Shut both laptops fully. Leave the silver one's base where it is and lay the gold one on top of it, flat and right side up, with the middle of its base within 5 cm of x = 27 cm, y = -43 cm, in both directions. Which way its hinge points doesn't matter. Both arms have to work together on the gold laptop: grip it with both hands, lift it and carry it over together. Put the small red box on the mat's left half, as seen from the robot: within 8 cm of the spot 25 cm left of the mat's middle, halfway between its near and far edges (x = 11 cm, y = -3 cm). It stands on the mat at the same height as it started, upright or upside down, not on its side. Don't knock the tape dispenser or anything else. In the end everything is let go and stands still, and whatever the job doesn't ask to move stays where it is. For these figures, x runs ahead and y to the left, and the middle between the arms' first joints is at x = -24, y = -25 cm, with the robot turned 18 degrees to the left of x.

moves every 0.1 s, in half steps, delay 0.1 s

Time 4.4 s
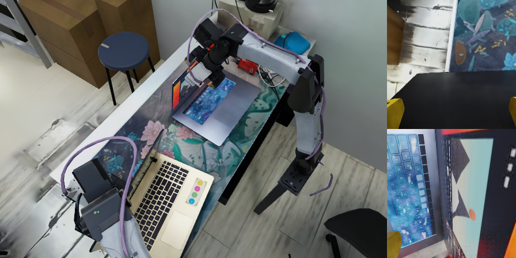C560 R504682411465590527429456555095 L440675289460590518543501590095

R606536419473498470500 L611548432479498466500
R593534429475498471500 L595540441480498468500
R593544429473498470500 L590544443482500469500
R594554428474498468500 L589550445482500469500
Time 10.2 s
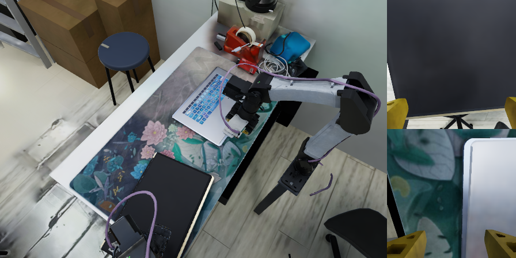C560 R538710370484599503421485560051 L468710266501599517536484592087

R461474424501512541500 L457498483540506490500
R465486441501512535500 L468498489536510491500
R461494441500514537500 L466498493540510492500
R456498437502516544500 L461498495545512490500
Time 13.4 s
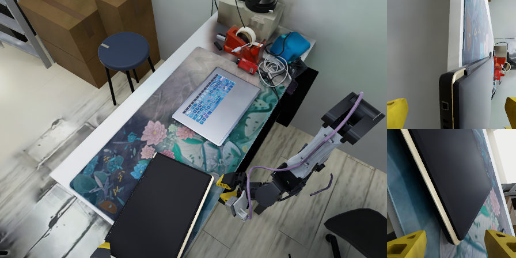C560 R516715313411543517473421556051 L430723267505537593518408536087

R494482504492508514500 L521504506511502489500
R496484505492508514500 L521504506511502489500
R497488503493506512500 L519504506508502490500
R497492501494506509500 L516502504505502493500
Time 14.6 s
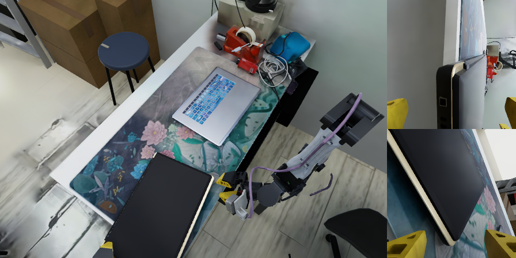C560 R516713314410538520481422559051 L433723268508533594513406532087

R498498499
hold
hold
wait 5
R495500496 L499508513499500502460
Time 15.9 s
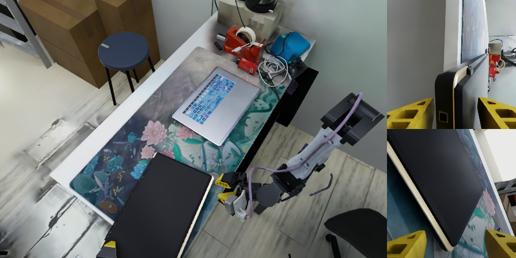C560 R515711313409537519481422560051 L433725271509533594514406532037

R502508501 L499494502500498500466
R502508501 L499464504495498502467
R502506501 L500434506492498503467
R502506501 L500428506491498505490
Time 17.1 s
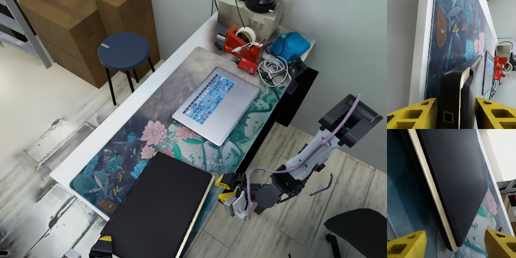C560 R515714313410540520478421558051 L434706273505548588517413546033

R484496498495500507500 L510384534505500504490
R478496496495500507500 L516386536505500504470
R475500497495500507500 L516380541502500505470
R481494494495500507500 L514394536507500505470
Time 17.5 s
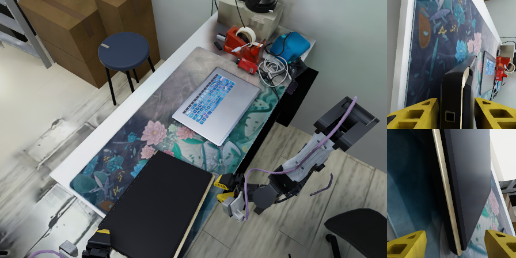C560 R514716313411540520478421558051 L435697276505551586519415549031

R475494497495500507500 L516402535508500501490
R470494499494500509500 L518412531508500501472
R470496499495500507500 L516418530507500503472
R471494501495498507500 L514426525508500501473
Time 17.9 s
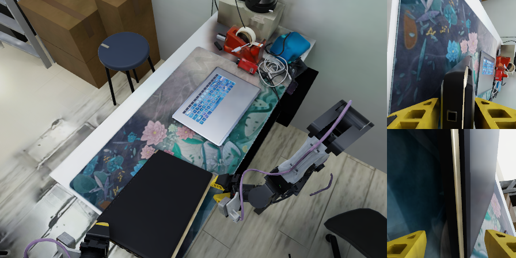C560 R510718314411540520478421558051 L436689280504554584521417552029

R469488503495498507500 L513436520511500500490
R468488504495500507500 L510444517511500500490
R476488501495498507500 L511446515511500500490
R481490499496498505500 L511446515511500500490
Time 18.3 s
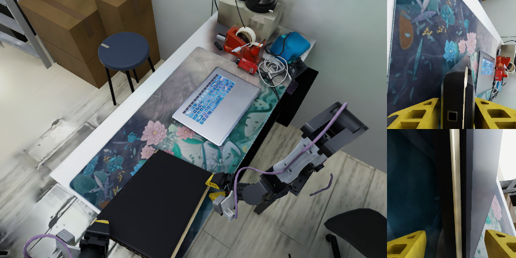C560 R507718315410540520478422558051 L436688280504554584521417552029

R480490501496498505500 L511446515513500501490
R477492504498500506500 L509450514511500500490
R476492506498500506500 L507460509511500500490
R481492503498500506500 L504472506509500499490
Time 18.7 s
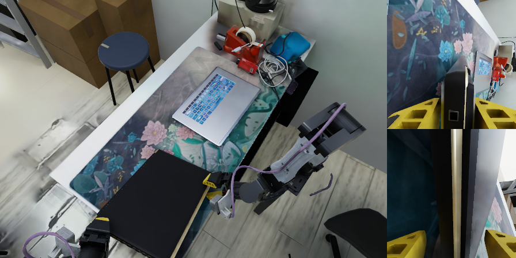C560 R504718316410540520478422558051 L437684282504553585520417551027

R487490499496498505500 L501480503508502501490
R491488496496498505500 L499486502508502501490
R493490497496500505500 L497488501507502503490
R492488499498500506500 L497488501506502502490
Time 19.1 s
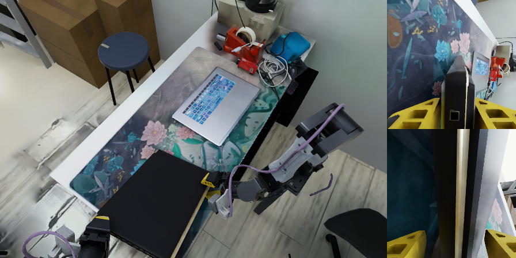C560 R504718316410540519478422558051 L438683282504552585519416551026

R492488499498500506500 L497490501506502502490
R494490500498500506500 L497492501
R496494499 L497492501
R498496499 L497494501
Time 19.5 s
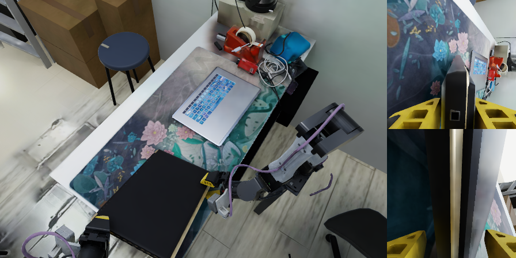C560 R503717316410538519479422559051 L438682282505551586519415550026

L497494501
L499494502
L499494502
R502504501 L499494502
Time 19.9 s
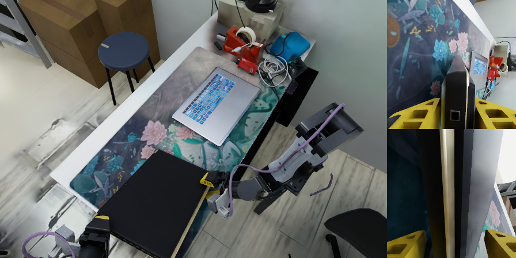C560 R502717315409538519480422559051 L438682282505551586519415549026

R502504501 L499494502
L499494502
L499496502
L497496501
L499496502
L497496501
L497496501
L497496501
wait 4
R500502500500500500460
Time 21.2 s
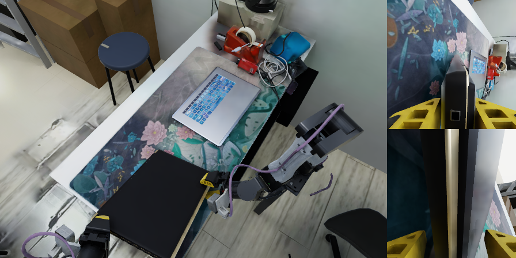C560 R502717315409538519480422559051 L438682283505550586520415549025

R501504498500500500460
R499500502499502502465
R499500502500502500465
R502478505506502496465 L491492494507498499490
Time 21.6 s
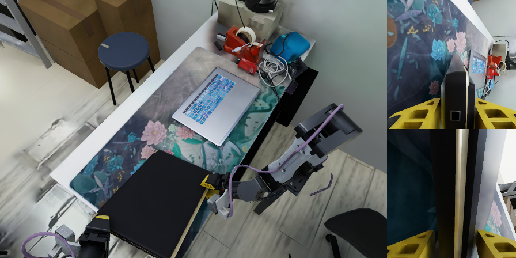C560 R503717315409538518479422559036 L438682283505550586520415548025

R505456509514502493490 L488486487515498495490
R506434511521502491490 L487480484521500491490
R506418513526502489490 L483476484525500491490
R507418525530504490490 L483472506531504493490
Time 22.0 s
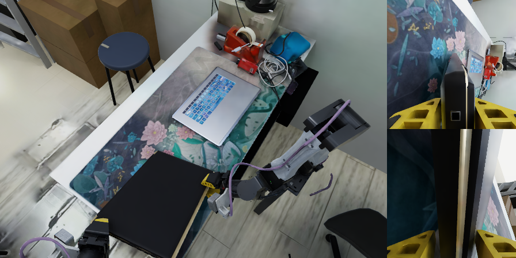C560 R503712316411542519475421557034 L438682280506548587513413547025

R509418536531506493490 L484468524533506498490
R513430553527510496490 L487470555532510500490
R520442564525514497490 L490474580529514503490
R517456554522512498490 L488480573525512503490
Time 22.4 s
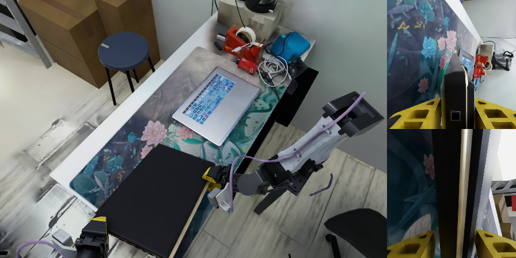C560 R505705321414544525474418551034 L438680285510541590511409540025

R518464552518512499490 L489484575522512504490
R520466558514512501490 L491482581522514504490
R521466556514510501490 L491480581519514506490
R521466556512510503490 L490478589519514506490
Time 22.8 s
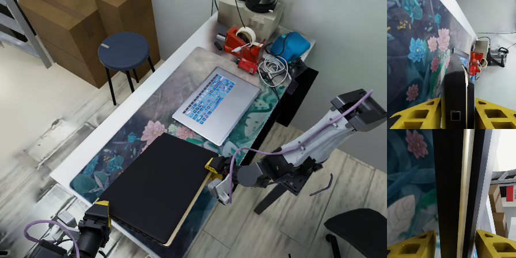C560 R507704328416545532474417550034 L438682294515538591510408537025

R517464554512510503490 L490470589519512507490
R515462553513510505490 L489466586518512509490
R510464539511506504490 L487464564518508509490
R508464533511504504490 L487464553518506509490
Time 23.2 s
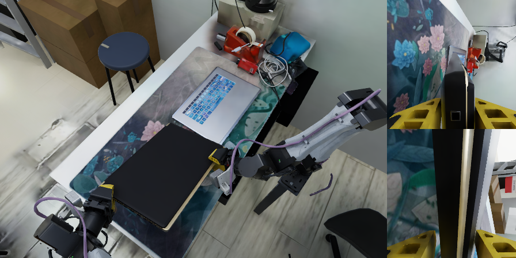C560 R511704337419546538476417550034 L438683307523536590511407535025

R506464528511504504490 L490464548518506509490
R506464528510504506490 L489462549518506509490
R507464526510504506490 L487462549517504511490
R506464524510502506490 L487462542515504510490
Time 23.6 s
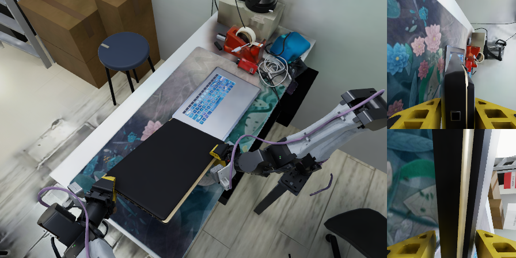C560 R512704340421546540477416550034 L439684312525535590511406533025

R503464519509502506490 L487462538515504510490
R501464518509502506490 L488462536515504510490
R502466516510502506490 L488464534515504510490
R501466518510502506490 L488464534515502510490
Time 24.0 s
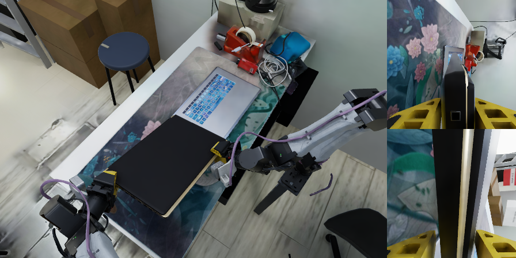C560 R512703342421546541478416550034 L439684315527535590511406533025

R502466516510500506490 L488462530517502511490
R501464513510500506490 L488462525517500511490
R501464509510500506490 L486460520517500511490
R500464506510500506490 L488460519517500511490
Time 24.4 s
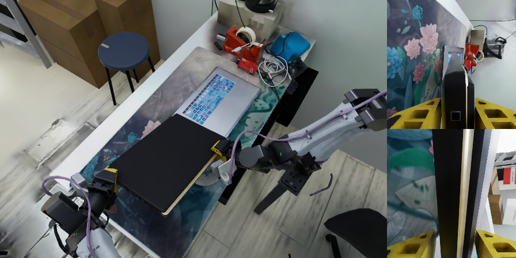C560 R513703343422546542478416550034 L439684317527535590511406533025

R498464506510500506490 L486460518515500510490
R500464506510500506490 L486460518515500510490
R497466507509500506490 L487462516515500510490
R498472506507500505490 L486466514515500510490
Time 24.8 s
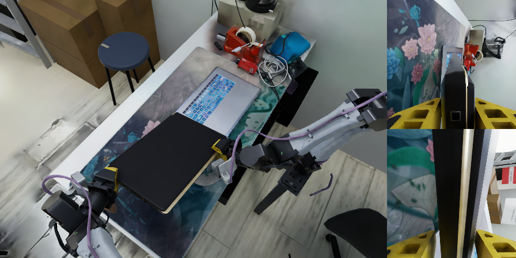C560 R513702344422545543478415549033 L439683318528534590511406532025

R496482500505500504490 L486472509513500512490
R494488498 L485478505511500511490
R493492495 L486482503509500510490
R493496495 L486484503507500509490
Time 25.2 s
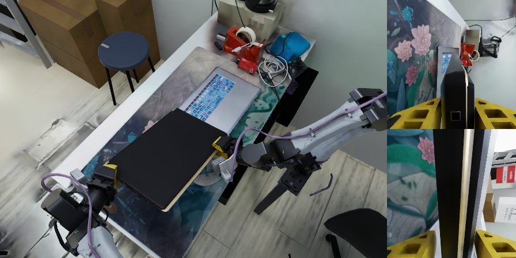C560 R513699346421542545480413546033 L439681319528531591512405529025

R496498494 L488488502507498509490
R496500494 L489490500505498509490
R497504492 L490494498503498508490
R497506492494496500490 L490496498503498508490
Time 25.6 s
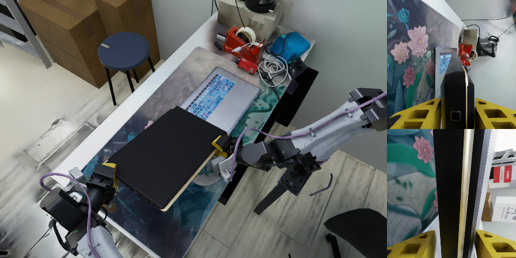C560 R513698346421541546481413545033 L439680320528530591512405527025

R497506492494496500490 L492496499503498508490
R497506492494496500490 L492496499503498508490
R499506493 L492496499501498507490
R498504495 L492496499501498507490
R500506496 L494496500501498507490
R500506496 L493496501503498508490
R500504496 L493496501503498508490
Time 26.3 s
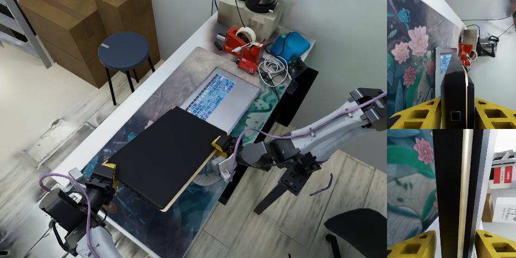C560 R513698346421541546481413545033 L439680319528530591512405528025

R500504496 L493494501503498508490
R499504497 L495494502503498508490
R501504498 L495496502503498508490
R501504498 L495494502503498508490
R501504498 L495494502503498508490
R501504498 L494494504503498508490
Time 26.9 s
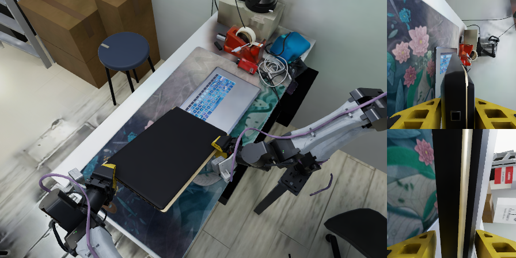C560 R512698345421541545481413546033 L438680319528530591512405528025

R501504498 L494494504503498508490
L494492504503498508490
L494492504503500508490
L494492504505500509490
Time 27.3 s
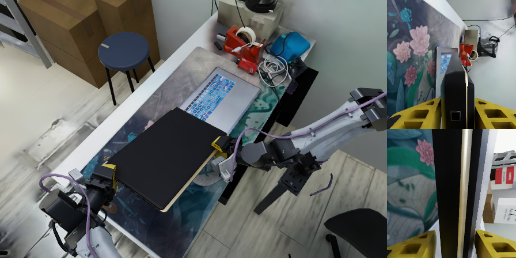C560 R512699345421542544480414546033 L439681319528531591511405529025

L494490504505500509490
L493490506505500509490
L493488506505500509490
R509498525502502501490 L506486533507500509490
R516498552 L519484561506500511490
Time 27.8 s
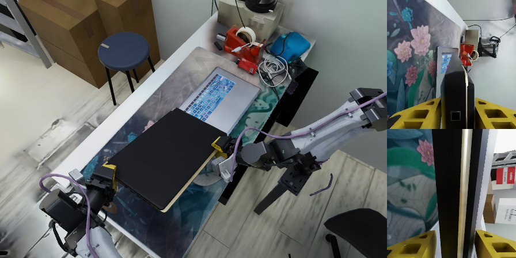C560 R512699345421542544480414547033 L439681319528531591511405529025

R526496571503502503490 L529480585506502511490
R534494582504502506490 L532474603509502514490
R536490588508504507490 L533470612511504515490
R531486584510504508490 L530468609513504516490
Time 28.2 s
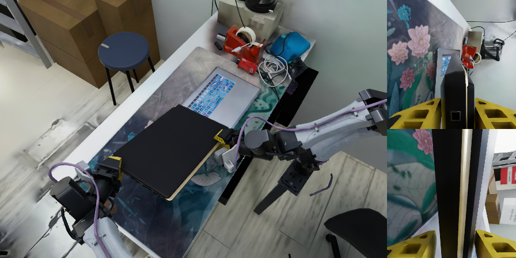C560 R517701356421544541479416550033 L443682329527535590511406533025

R531484584510504508490 L530464607515504517490
R530482585510504508490 L534464608517506517490
R531480584512504509490 L535464607517506517490
R536480583512504509490 L540462604519506518490
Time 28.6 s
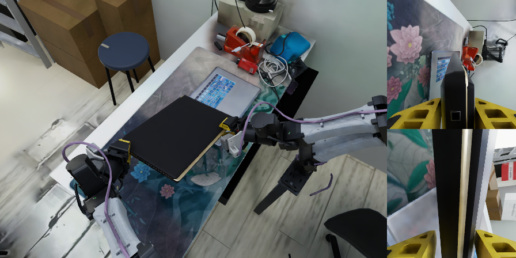C560 R521701366421545541480417552033 L447681341528536589511407535025

R538478582513504510490 L547460603519506518490
R538476578513504510490 L546458596519504518490
R543476575513504512490 L553458594520504519490
R547476575513504512490 L558458592520504519490
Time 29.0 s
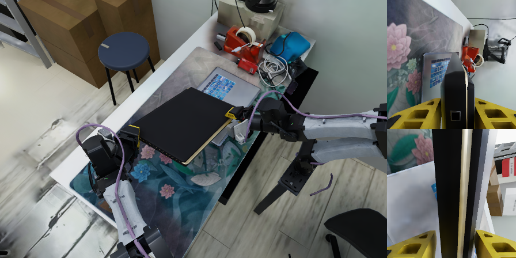C560 R528702379421545541481417553033 L454681354528538588512407536025

R548476569513504512490 L558460588518504520490
R552474570513504512490 L559460588520504521490
R553474571513504512490 L564460588518504520490
R549474565511502511490 L560462580519504518490
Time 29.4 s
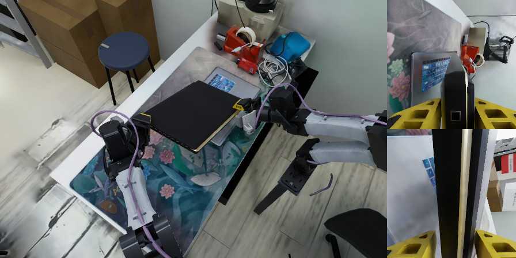C560 R536703387420544542483417554033 L462681363529539588514408536025

R549478567510502508490 L562468581517504517490
R550476569510502508490 L562472581517502517490
R543472565512502509490 L556466576519502518490
R536464566513502510490 L551462572520502519490
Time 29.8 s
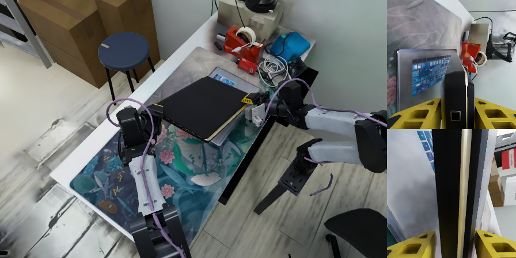C560 R546706396421544542484419556033 L472683374530541586515409538025

R527458562515500510490 L542458567520502519490
R523458561515500510490 L537458562523500518490
R518458552516500509490 L534460555523500518490
R514460546516500509490 L530464549521500517490
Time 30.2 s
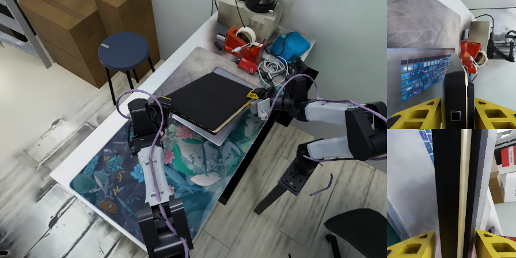C560 R551706402420543542485419556033 L477682380529542586516409538025

R511462543514502508490 L527466545521500517490
R511462541514502508490 L525466545521500517490
R510462540514502508490 L524468542521500517490
R510462540514502508490 L524466542521500517490
